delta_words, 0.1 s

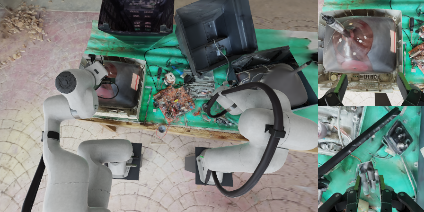R 477 1093 409, -2 98 21, 98 -2 19, 36. L -282 761 398, 1 87 49, 100 2 -6, 91. Camera 1172, 1 95 32, 100 -1 0

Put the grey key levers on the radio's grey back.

R left 10 up 3 near 9 tipnear 1 tipleft 1 close 36
